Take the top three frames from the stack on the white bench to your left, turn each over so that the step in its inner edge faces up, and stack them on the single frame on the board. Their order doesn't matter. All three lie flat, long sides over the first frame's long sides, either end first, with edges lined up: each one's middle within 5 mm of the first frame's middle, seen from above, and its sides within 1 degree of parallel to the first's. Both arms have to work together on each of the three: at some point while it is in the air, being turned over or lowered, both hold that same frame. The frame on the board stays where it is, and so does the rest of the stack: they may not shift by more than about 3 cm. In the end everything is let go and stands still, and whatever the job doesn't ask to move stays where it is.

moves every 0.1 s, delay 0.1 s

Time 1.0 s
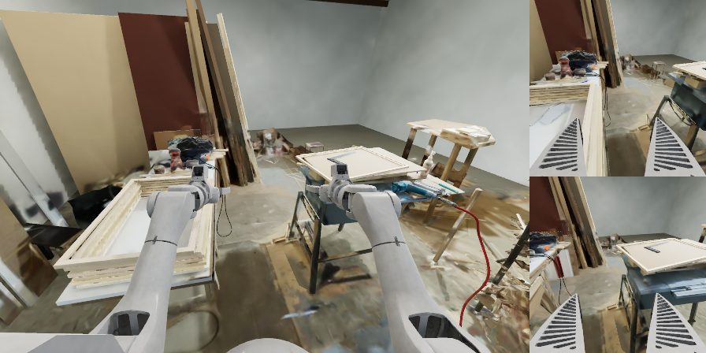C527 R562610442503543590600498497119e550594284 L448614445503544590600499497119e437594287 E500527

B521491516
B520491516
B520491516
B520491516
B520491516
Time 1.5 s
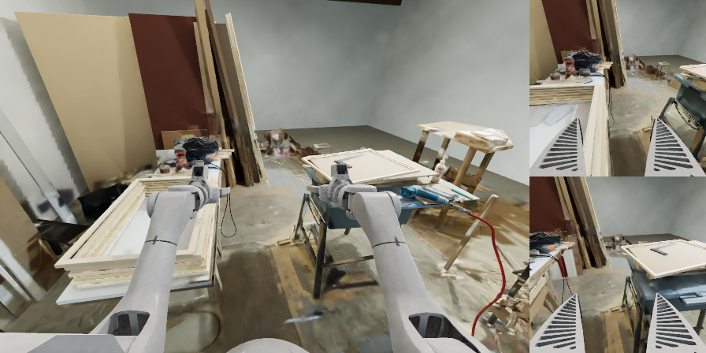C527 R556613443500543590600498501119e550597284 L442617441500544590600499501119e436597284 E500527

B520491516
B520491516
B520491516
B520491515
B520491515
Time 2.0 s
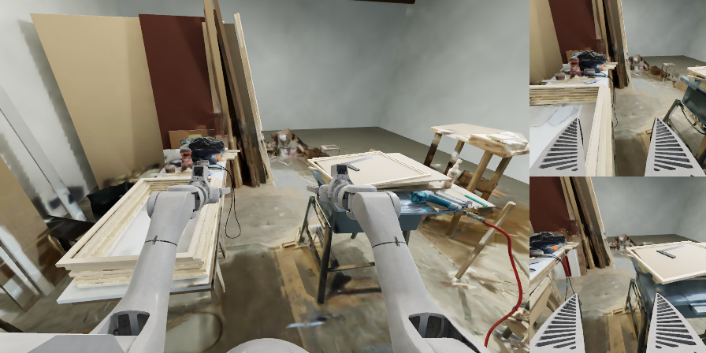C527 R558610449500543590600498501119e552594290 L444614447500544590600499501119e438594289 E500527

B520491516
B520491516
B520491516
B520491516
B520491516
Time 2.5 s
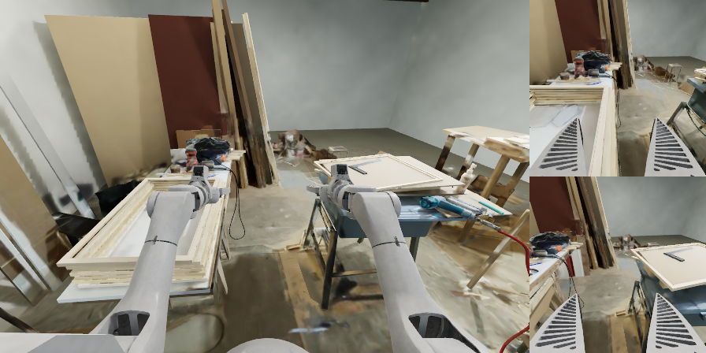C527 R560610439501543590600498500119e553593281 L446614438500544590600499500119e440593281 E500527

B520491516
B520491516
B520491516
B520491516
B520491516
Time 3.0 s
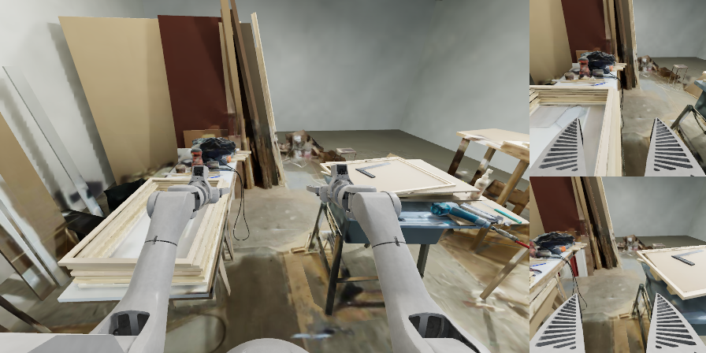C527 R559608442502543590600498499119e550592284 L445613442501544590600499499119e437592284 E500527

B520491515
B520491515
B520491516
B520491516
B520491516
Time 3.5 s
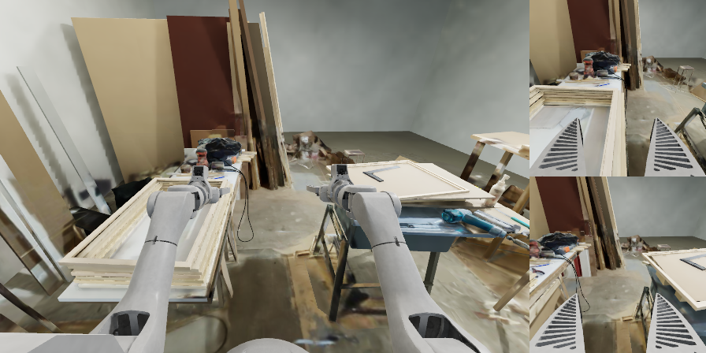C527 R561607443501543590600498500119e554591285 L447611442501544590600499500119e440591285 E500527

B520491516
B520491516
B520491516
B520491516
B520491516
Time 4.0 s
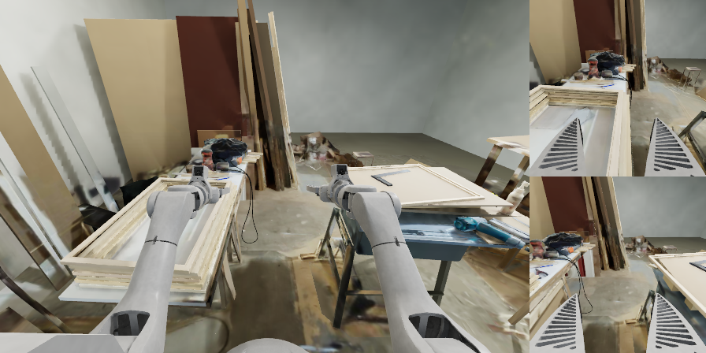C527 R560609443500543590600498501119e554593285 L447614442500544590600499501119e440593284 E500527

B520491516
B519491515
B519491515
B519491515
B519491516
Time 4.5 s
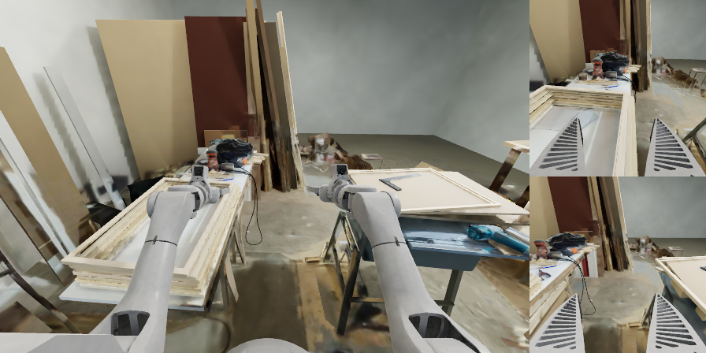C526 R560606443501543590600498500119e552590285 L446610442500544590600499500119e439590285 E500527

B520491516
B520491516
B520491516
B520491516
B520491516
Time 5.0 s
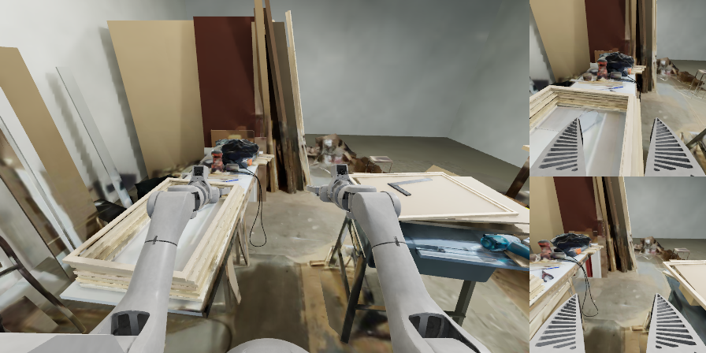C527 R561610443501543590600498500119e554593285 L447614443500544590600499500119e440593285 E500527

B520491516
B520492516
B520492516
B520492516
B520492516
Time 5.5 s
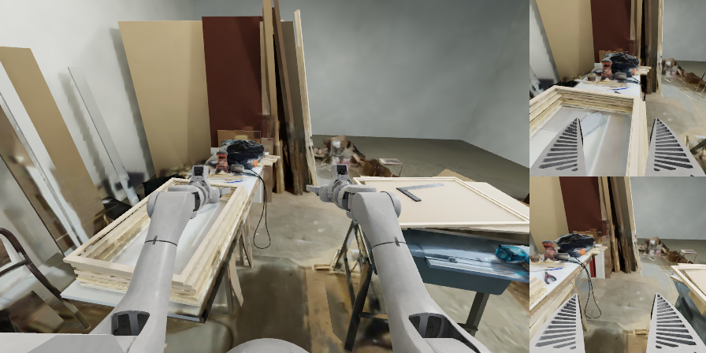C528 R561611440502543590600498499119e552594282 L447615441502544590600499499119e438594284 E500527

B520493515
B520493515
B520493516
B520494516
B521494516
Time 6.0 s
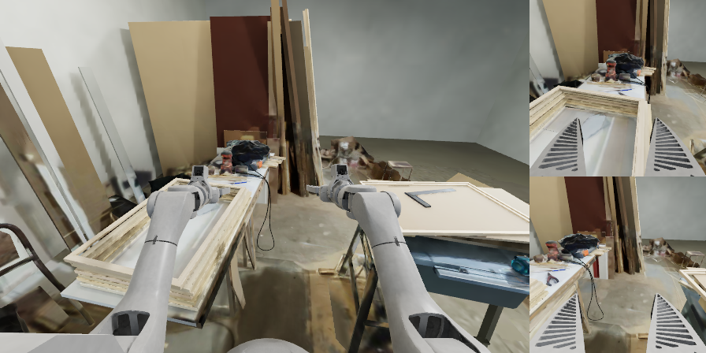C527 R565608439502543590600498499119e556592281 L451612439501544590600499499119e442592281 E500527

B521495516
B521495516
B521495516
B521495516
B521495516
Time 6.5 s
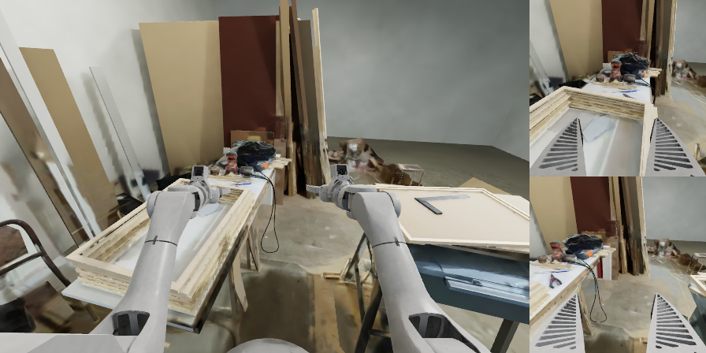C527 R559609441502543590600498499119e549593283 L445614442502544590600499499119e436593285 E500527

B522495515
B522495516
B522495516
B522494516
B521494516
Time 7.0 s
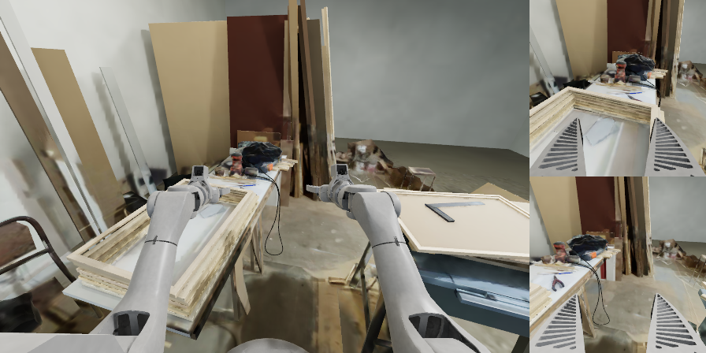C527 R562610444500543590600498501119e556594285 L448614442499544590600499501119e443594284 E500527

B521494516
B521495516
B521495516
B522495515
B517496511
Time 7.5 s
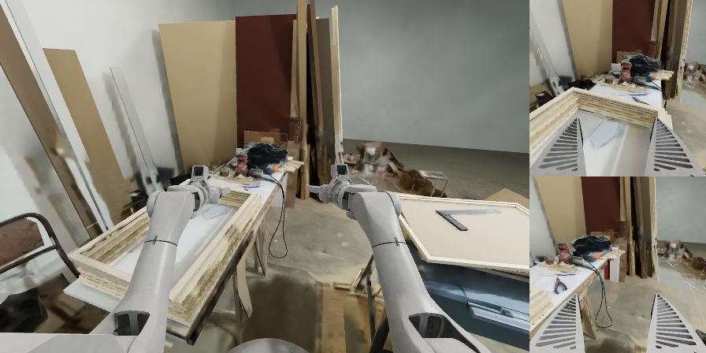C527 R562608443501543590600498500119e554592285 L448612443501544590600499500119e440592285 E500527

B512498506
B508499503
hold
hold
hold
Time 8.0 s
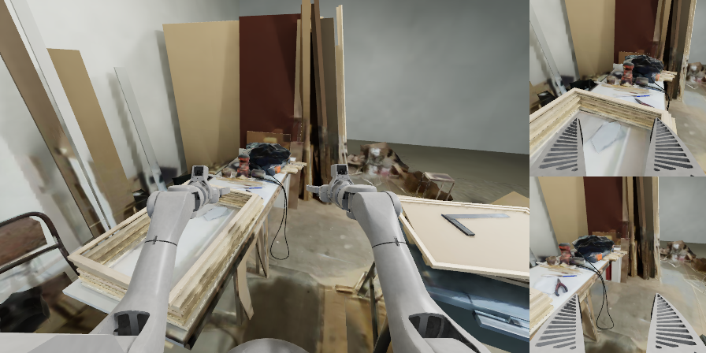C527 R560609443502543590600498499119e551592285 L446613443501544590600499499119e437593285 E500527

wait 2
L503503495499502500486
L506505489498504501486
L511508479496507501479
L514511472495510501487
L516513468494511501479
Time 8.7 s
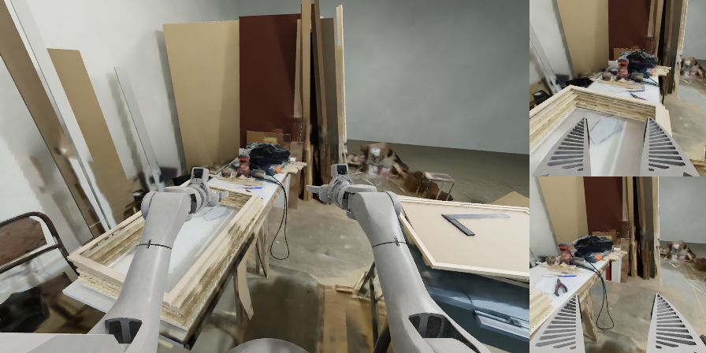C526 R557609445501543590600498499119e549593287 L446615440506547588600500493093e432594285 E500527

L516514467494511502486
L517514468494511501493
L516514469494510501487
L514513473495509501486
L512511477496508501493
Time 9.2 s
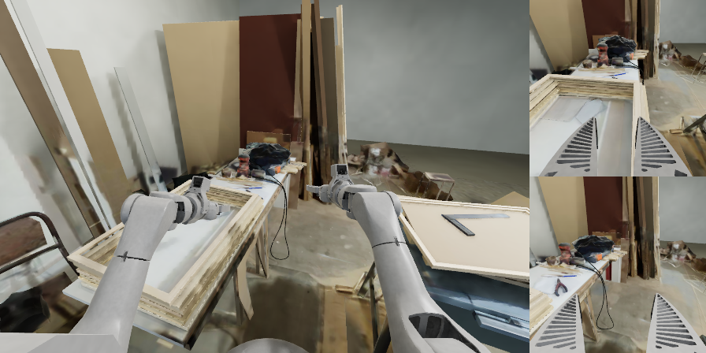C526 R557609445501543590600498499119e549593287 L453621425520555581597501475063e423594279 E500527

L510510482496506501500
L509508485497505500500
L507504492498503499500
L506505493499503499486
L507505493499503500486
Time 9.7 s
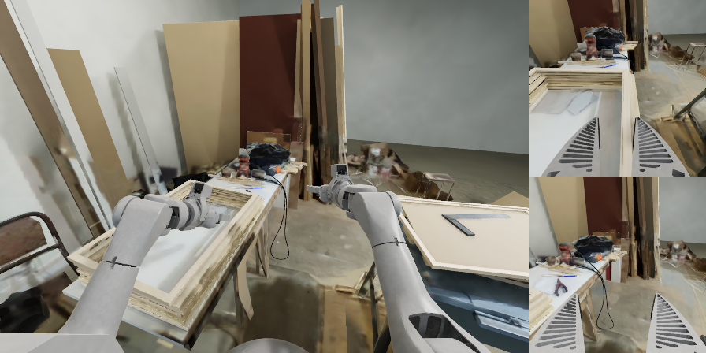C526 R557609445501543590600498499119e549593287 L457625418525560576595501467056e418593276 E500527

L506505494499503500493
L506504495
L506504494499502499500
L507504494
L507504495499503499500
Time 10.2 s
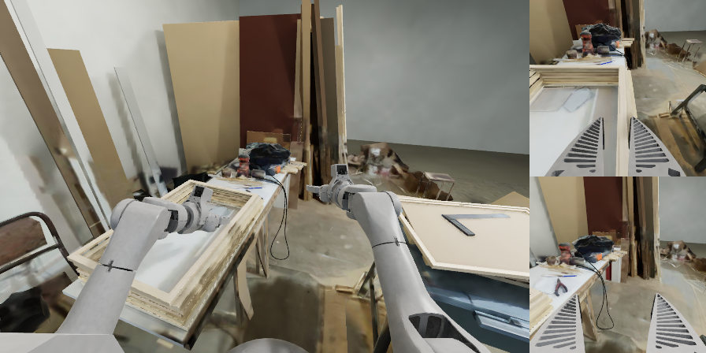C526 R557609445501543590600498499119e549593287 L458627415527561575594502465044e417593275 E500527

L506503496e494497500
L504501499
L502500500
L503499500
L504499500
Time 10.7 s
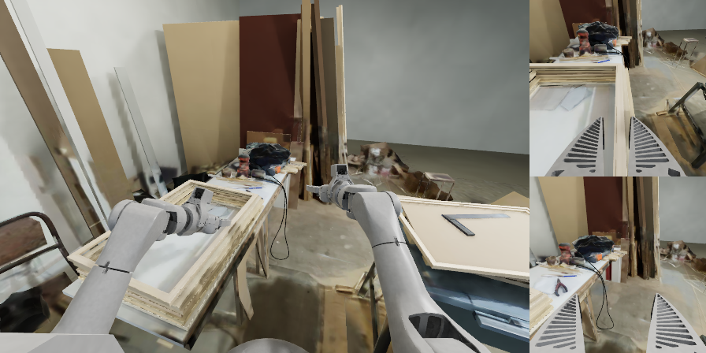C526 R557609445501543590600498499119e549593287 L458628414529561574593501463044e415592274 E500527

L504499500
L502499501
hold
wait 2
L501509500
L501516499
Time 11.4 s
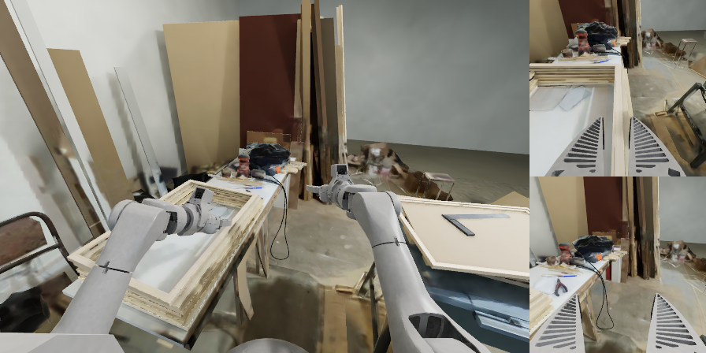C526 R557609445501543590600498499119e549593287 L459629414529561574593501462044e415592274 E500527

L500516497
L499514497
L499514499
L499515499
L498513499
